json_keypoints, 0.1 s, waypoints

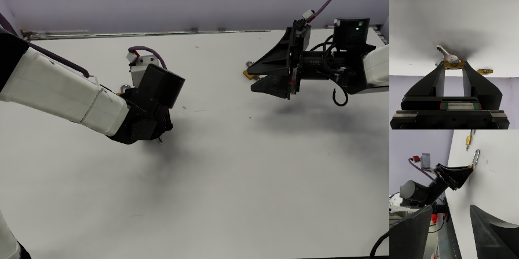R 375 -104 128, 27 95 -15, 22 -22 -95, 58. L 367 127 19, 81 15 -56, -18 98 -1, 29. Camera -106 24 535, 65 0 -76, -2 -100 -2
{"right": {"points": [342.0, -217.6, 146.7, 366.2, -95.2, 165.2, 383.2, -112.1, 91.2]}, "left": {"points": [269.7, 109.3, 87.2, 362.8, 150.9, 19.3, 371.6, 102.6, 19.6]}}

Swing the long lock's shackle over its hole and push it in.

{"right": {"points": [341.5, -217.7, 147.2, 365.7, -95.2, 165.8, 382.5, -112.3, 91.1]}, "left": {"points": [268.1, 119.8, 123.5, 369.9, 128.0, 58.5, 365.3, 96.2, 55.3]}}
